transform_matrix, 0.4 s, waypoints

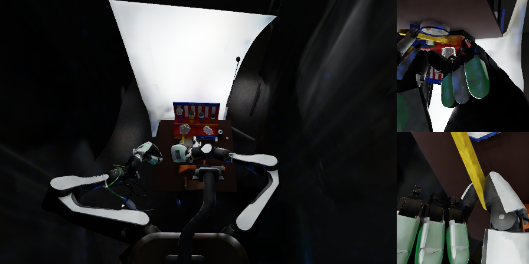R 425 62 49, -11 0 -99, 0 -100 0, 10, tips 47 89 65, 47 55 69, 21 76 6, 35 74 -11, 48 72 -25. L 376 173 107, 10 -91 -40, 95 21 -22, 0, tips 31 -83 69, 31 -56 70, 20 -73 13, 36 -71 1, 49 -73 -16. Camera -101 -20 1123, 54 0 -84, 0 -100 1
right matrix: 0.994 0.003 -0.106 0.425 0.003 -1.000 -0.002 0.062 -0.106 0.001 -0.994 0.049; gripper: 0.010; thumb: 0.047 0.089 0.065; index: 0.047 0.055 0.069; middle: 0.021 0.076 0.006; ring: 0.035 0.074 -0.011; little: 0.048 0.072 -0.025
left matrix: -0.286 0.953 0.103 0.376 0.361 0.207 -0.909 0.173 -0.888 -0.223 -0.403 0.107; gripper: 0.000; thumb: 0.031 -0.083 0.069; index: 0.031 -0.056 0.070; middle: 0.020 -0.073 0.013; ring: 0.036 -0.071 0.001; little: 0.049 -0.073 -0.016

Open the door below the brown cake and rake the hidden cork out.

right matrix: 0.976 0.022 -0.215 0.340 0.024 -1.000 0.007 0.072 -0.215 -0.012 -0.977 0.079; gripper: 0.000; thumb: 0.048 0.089 0.064
left matrix: -0.286 0.953 0.102 0.376 0.362 0.206 -0.909 0.178 -0.887 -0.223 -0.404 0.107; thumb: 0.031 -0.083 0.068
